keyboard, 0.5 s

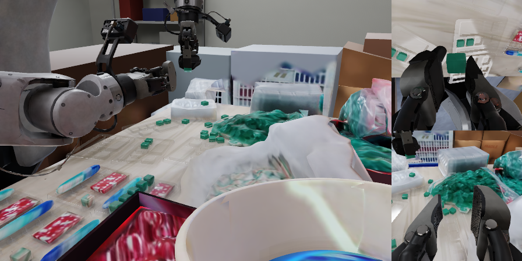R -61 125 690, 61 -10 79, 78 -7 -62, 30. L -21 144 928, 0 93 -36, -8 -36 -93, 17. Camera 352, 0 34 94, 100 1 0

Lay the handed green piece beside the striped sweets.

R> a18 r10 w33 i2 q3 l4 L> a21 r52 s42 k6 e5 l1 x17
